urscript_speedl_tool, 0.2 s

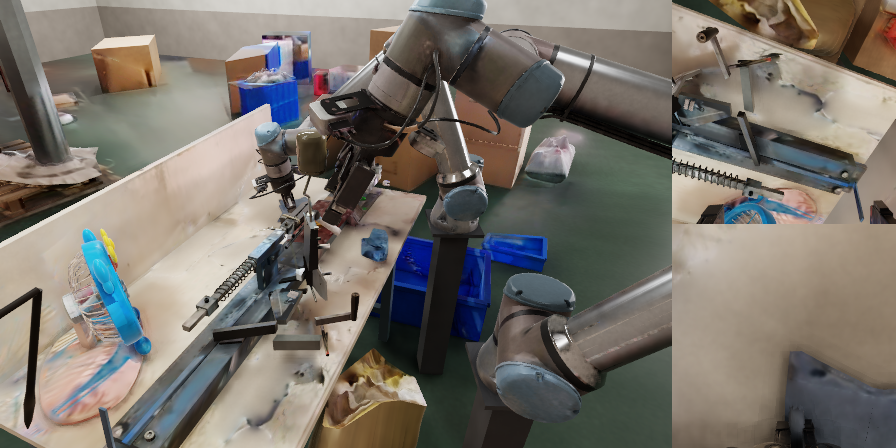R -135 699 1223, 19 97 15, -29 -9 95, 9. L -9 303 558, -47 88 2, -3 1 -100, 87. Camera 717, 0 51 86, 100 -1 0

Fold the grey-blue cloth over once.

speedl(in_tool([-0.001, -0.001, 0.001, 0.00, 0.00, 0.00]), a=5) # right
rq_move(255) # right
speedl(in_tool([0.000, 0.000, 0.000, 0.00, 0.00, 0.00]), a=5) # left
rq_move(1) # left
